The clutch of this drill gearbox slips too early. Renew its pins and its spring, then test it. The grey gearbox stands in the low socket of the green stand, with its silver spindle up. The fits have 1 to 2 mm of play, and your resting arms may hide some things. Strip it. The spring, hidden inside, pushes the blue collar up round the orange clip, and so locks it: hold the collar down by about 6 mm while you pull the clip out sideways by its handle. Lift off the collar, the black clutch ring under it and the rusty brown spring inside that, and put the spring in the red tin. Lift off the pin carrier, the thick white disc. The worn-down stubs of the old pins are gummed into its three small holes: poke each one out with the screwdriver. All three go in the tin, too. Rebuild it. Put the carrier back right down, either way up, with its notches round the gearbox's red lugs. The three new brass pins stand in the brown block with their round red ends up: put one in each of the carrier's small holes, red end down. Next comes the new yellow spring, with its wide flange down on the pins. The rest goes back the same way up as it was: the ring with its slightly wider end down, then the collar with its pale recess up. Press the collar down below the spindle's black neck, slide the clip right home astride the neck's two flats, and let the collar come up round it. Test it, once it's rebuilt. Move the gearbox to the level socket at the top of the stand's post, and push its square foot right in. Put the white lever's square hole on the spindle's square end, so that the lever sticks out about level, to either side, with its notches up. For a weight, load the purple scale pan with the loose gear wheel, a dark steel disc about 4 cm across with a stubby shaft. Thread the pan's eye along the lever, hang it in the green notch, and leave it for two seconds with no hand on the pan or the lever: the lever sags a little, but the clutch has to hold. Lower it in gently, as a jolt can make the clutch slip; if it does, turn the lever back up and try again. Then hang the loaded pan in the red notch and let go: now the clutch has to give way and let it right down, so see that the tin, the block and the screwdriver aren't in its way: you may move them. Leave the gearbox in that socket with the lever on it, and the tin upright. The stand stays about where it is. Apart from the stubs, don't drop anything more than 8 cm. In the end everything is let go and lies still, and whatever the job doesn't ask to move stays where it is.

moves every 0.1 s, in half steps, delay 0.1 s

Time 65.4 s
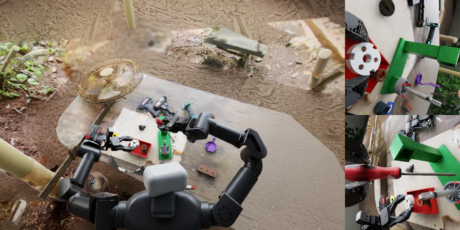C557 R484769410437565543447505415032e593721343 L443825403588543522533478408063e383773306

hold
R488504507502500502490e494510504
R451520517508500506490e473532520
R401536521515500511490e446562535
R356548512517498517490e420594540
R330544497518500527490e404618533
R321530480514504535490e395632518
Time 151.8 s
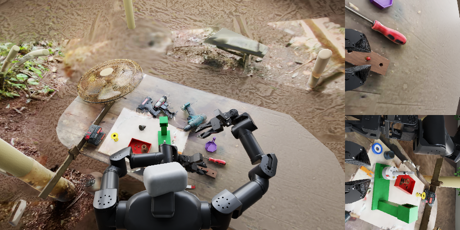C557 R540785401420558485481500598025e609745327 L562829360576565500500500400024e433770342

L506508498
L506508498
L506508498
L506506498
L506508498
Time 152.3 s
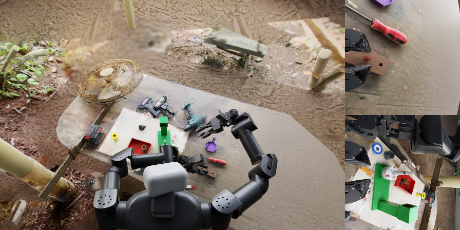C557 R540785401420558485481500598025e609745327 L563831360576565501500500400024e434771342

L504504498
L502506498
L502508500
L500510498
L500506498
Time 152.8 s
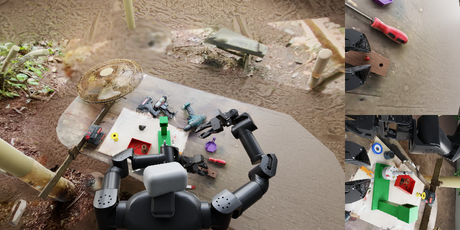C557 R540785401420558485481500598025e609745327 L564833360576564501500500400024e435771341

L500502498500500498476
L500500500500500498476
L498502500498500500483
L498500500500500500493
L498500500500500500493
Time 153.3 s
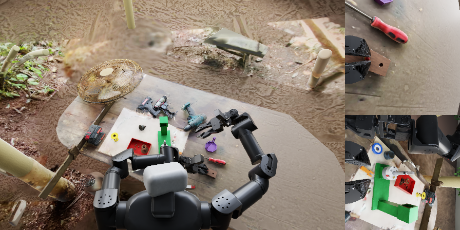C557 R540785401420558485481500598025e609745327 L564834360577564501500500400007e435772341

L498500500500500500493
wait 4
L498488500
L500474500
L502464502
L502460504
L502450504
L502440504
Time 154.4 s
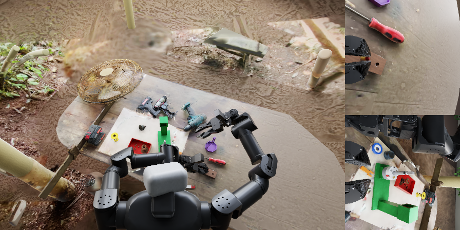C557 R540785401420558485481500598025e609745327 L564828359577564500500500400007e434770342

L504456504
L502480504
L500496502
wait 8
L503496490494500496493e498504496
L510480465479498485493e487520487
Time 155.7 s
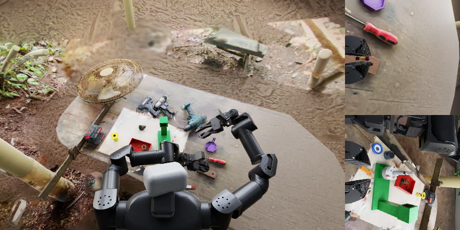C557 R540785401420558485481500598025e609745327 L564821359577564500500500400007e433769343

L517456439458498470493e472542469
L514426429439496455493e457560452
L503392444429488442493e444572433
L479366479424480432493e433576416
L441354525424472426493e428572398
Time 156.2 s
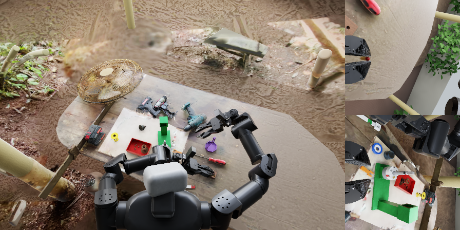C557 R540785401420558485481500598025e609745327 L567801345595525482496454411007e424780332

L398362578428464424493e424562386
L352388618432454426493e421548378
L311426641440446433493e423532374
L285466640449444443493e425516378
L276496624457444452493e434502387
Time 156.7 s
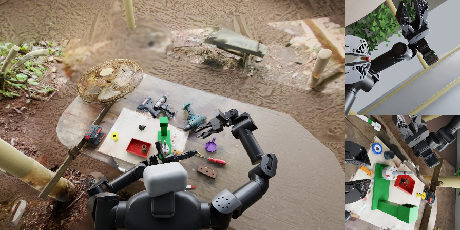C557 R540785401420558485481500598025e609745327 L533770370588459523477419446007e406792305

L285518600466446464493e440492401
L314530570475454475493e452484421
L358528544483466485493e465484442
L415520521492480492493e478490465
L466508504498492496493e491494486
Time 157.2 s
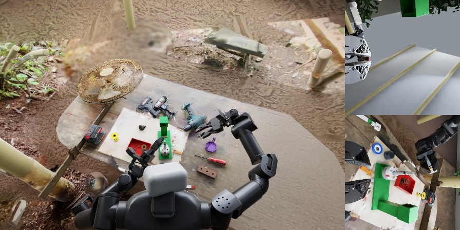C557 R540785401420558485481500598025e609745327 L488773391558450564473414457007e394790285

L492502498
hold
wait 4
R490504497500500504500e500506498
R455514486501498514500e496520498
R408524469501494526500e490540497
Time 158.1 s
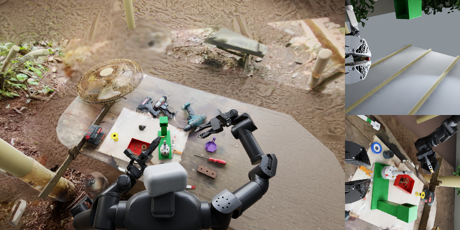C557 R538786401418556486482499598025e609747326 L486774391556449565473414456007e393790284

R367528449498492540500e482560495
R344520432493494554500e477576487
R340504423488502565500e473588475
R348478422480512571500e472594461
R372456431472522576500e471596448
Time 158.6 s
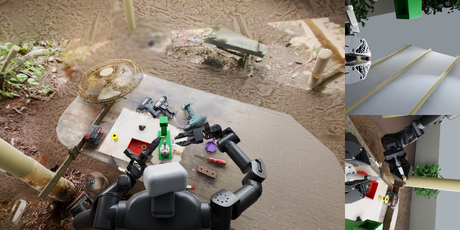C557 R504787389402513486485494599025e604762322 L486774391556449565473414456007e393790284

R409442453462530578500e469594438
R451446477454536575500e468586428
R488462501450540567500e470574424
R517482515449540557500e474560423
R531502518454536545500e478546431
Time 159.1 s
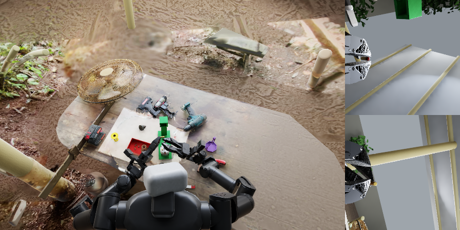C557 R489774384415453525512528595025e597783307 L486774391556449565473414456007e393790284

R533510516464528532500e483532445
R523510509477516519500e490518464
R510502503490506509500e495508486
R502498502
R500496500
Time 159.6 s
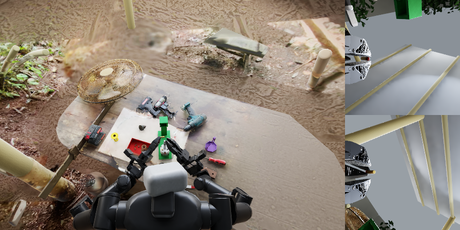C557 R495776387432446549519552583025e594789298 L486774391556449565473414456007e393790284

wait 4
R485486511500496502500
R469474522498492504500
R479478517500496502476
R494492508502500500476
R500502502500500500484
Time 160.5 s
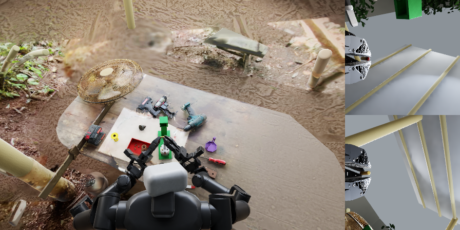C557 R491772390431445548516553583012e592789300 L486774391556449565473414456007e393790284

R500502500500500500494
R500502500500500500494
R500500500500500500494
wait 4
L500500500500500500518
L500500500500500500518
L500500500500500500516
L500500500500500500507
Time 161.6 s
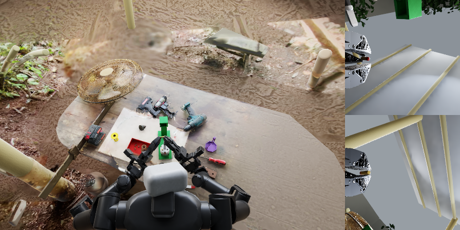C557 R491772390431445548516553584007e592789300 L486774391556449565473414456020e393790284

hold
hold
hold
hold
L494506492500500500540
L487512485500500500540
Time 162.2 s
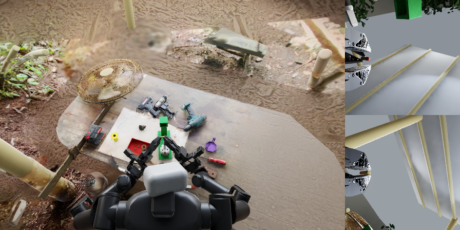C557 R491772390431445548516553584007e592789300 L486774390556449565473414456029e393789284

L485514485498500500538
L474480499499502512520
L463448512501506522509
L455428516505508526500
L457428516505508526500
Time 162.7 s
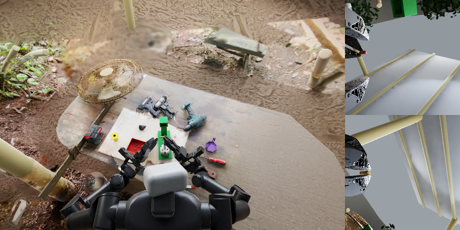C557 R491772390431445548516553584007e592789300 L480770390563456564480411459071e384781283

L457428514504508528500
L457428514504510528500
L474452509505506516500
L490480507504500506500
hold
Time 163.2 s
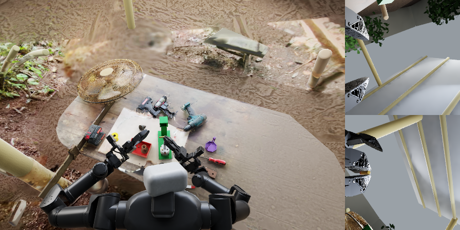C557 R491772390431445548516553584007e592789300 L471756393573467559493410457072e371762288

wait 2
L500500498502502502500e500498502
L504496496510504505500e500500508
L508490496521508509500e503500518
L514492491529514512500e506500528
L515498489535518518500e506500536
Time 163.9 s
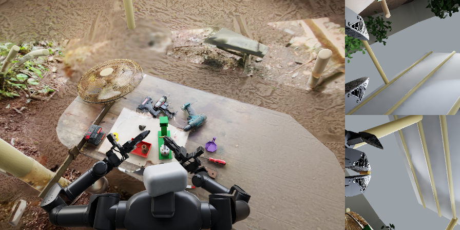C557 R491772390431445548516553584007e592789300 L473755391578464552495414448072e371762290

L515510487537522524500e508498542
L511524487540526528500e509494548
L506542492538528534500e511490551
L496558498532530538500e511486553
L480566505526530541500e511480555
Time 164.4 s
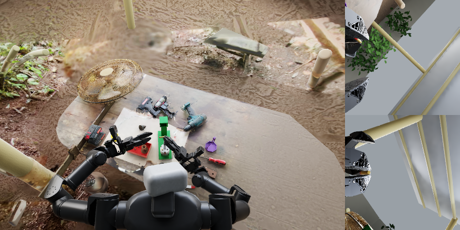C557 R491772390431445548516553584007e592789300 L476762386595474519498436423072e373761300

L463572516520526545500e509472554
L445572523515522545500e509468552
L430564530509518546500e509466548
L420556534502514544500e510464543
L418538539500508538500e508464540
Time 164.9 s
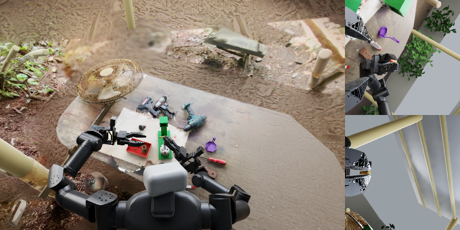C557 R491772390431445548516553584007e592789300 L464781389599513495503447415072e375754313

L422526536498504532500e508466532
L430514530495502526500e505470526
L445506523495500520500e505476518
L467500514499498512500e503486510
L488498507e500494502
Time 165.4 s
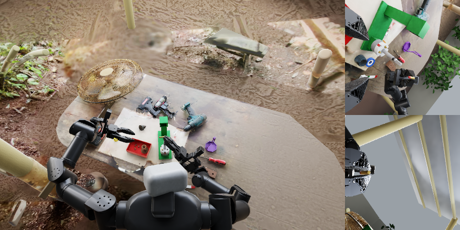C557 R491772390431445548516553584007e592789300 L447787395592537491513447416072e377747320

L496498502
hold
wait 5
L494516504498498506500e502500502
L479560517497492526500e507496510
L454610535499486552500e511494517
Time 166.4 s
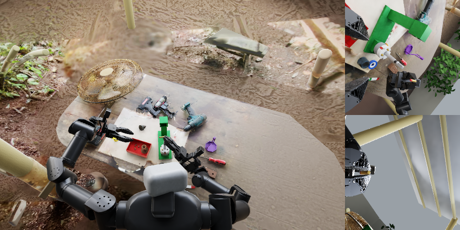C557 R491772390431445548516553584007e592789300 L445790397590542493518448417072e377746321

L423636548502484572500e515490525
L389632558506482582500e518486529
L361606564513482583500e518484529
L351570562516484579500e515484523
L373534553515488563500e513486519
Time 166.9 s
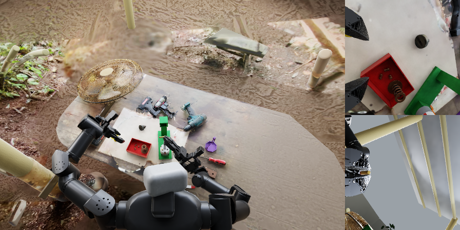C557 R491772390431445548516553584007e592789300 L416820411543590510559480422072e381743326

L424510534510494540500e511490513
L473500514503498516500e506496508
L498500504
hold
hold
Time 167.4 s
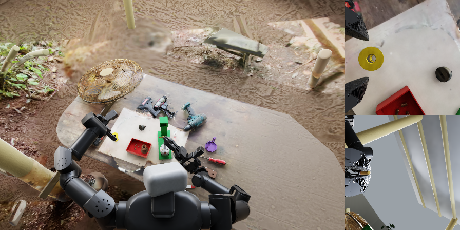C557 R491772390431445548516553584007e592789301 L402823417520597516565500424072e382742329

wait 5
R496502496502496494494e508494504
R487506483509488477494e529476510
R484516469518478459494e553452519
R494532464523472441494e571430524
R512556465524474429494e579414520
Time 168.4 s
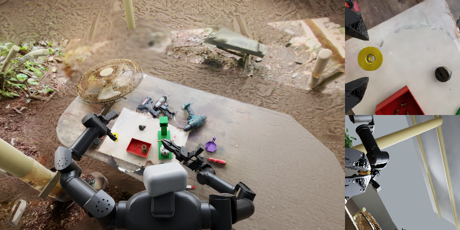C557 R488777385416459535516543589007e599783302 L402823417520597517565500424072e382742329

R541570478522480427494e575408512
R562574491516486431494e564412504
R566564498513492441494e548426497
R548534503510496463494e530452496
R520508503505498486494e510480499
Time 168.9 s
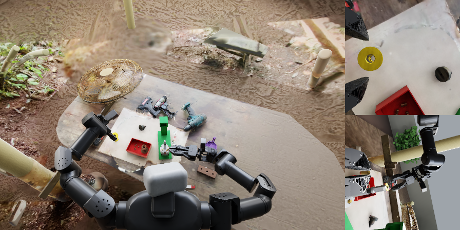C557 R499795381402510519521519596007e614763304 L402823417520597517565500424072e382742329

hold
hold
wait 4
R494508500502496496494e496502508
R480524503503490482494e487502527
R469544514506484466494e477498551
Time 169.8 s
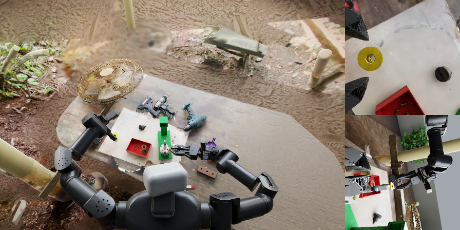C557 R499797381403517516519516597007e615761306 L402823417520597517565500424072e382742329

R469546528512482455494e470492568
R482542543515484453494e466484574
R495526550514490459494e469480564
R500514540510496471494e478484543
R499502518505498488494e491492519
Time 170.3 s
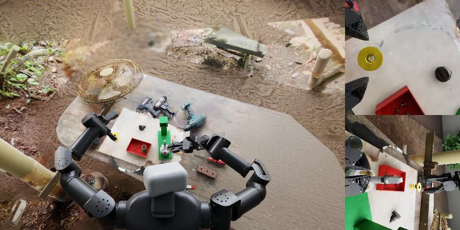C557 R495808389414551508511501599007e609759320 L402823417520597517565500424072e382742329

hold
R500504498
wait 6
R500504500500500496494
R500506498500500492494
R496504498
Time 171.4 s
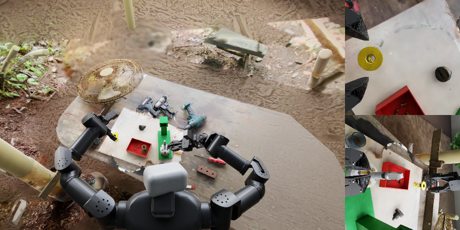C557 R496809390417555508510500599007e607758322 L402823417520597517565500424072e382742329

R496502498
R498506498
R500508500
R500510500
R500510500
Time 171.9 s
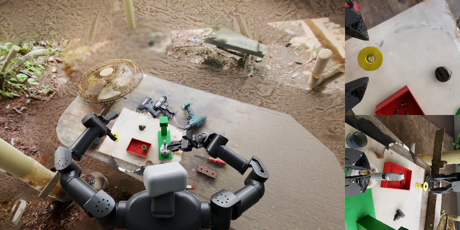C557 R495810390418556508510500600007e607758323 L402823417520597517565500424072e382742329

R500508500
R500508500
R500510498
R500510498
R500510500
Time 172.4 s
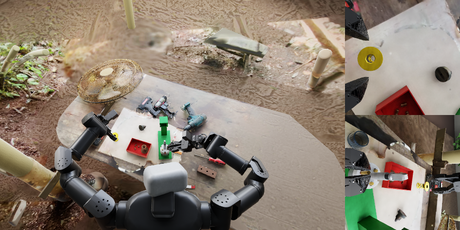C557 R495812390418556508510500600007e607758323 L402823417520597517565500424072e382742329

R500510500
R500510500
R500510500
R498510500
R500510500
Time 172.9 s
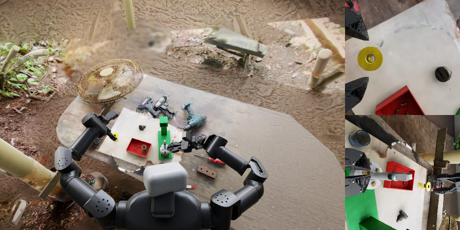C557 R495814390418556508510500600007e606759323 L402823417520597517565500424072e382742329

R500508500
R500504500
hold
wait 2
R500500500500500500514
R500500500500500500507
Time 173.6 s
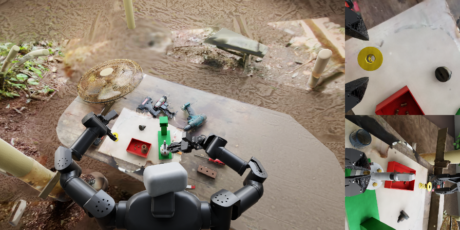C557 R495815390418556508510500600008e606760323 L402823417520597517565500424072e382742329

R500500500500500500505
hold
hold
hold
R520474497500500500538
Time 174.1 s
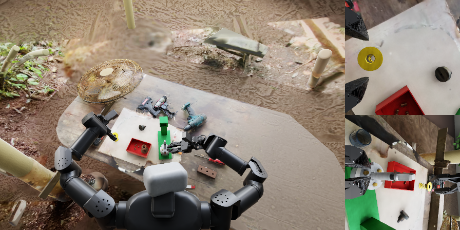C557 R495816390418556508510500600014e606759322 L402823417520597517565500424072e382742329

R542448496500500500538
R532428500503500510530
R508424502503500518512
R498416496500500528500
R500402496500502536500
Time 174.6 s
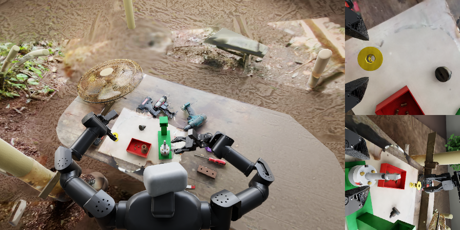C557 R500801389413548508509501600052e611755318 L402823417520597517565500424072e382742329

R504422498502502538500
R502444498502500536500
R504468500500502536500
R504474502500502538500
R502484500498502538500
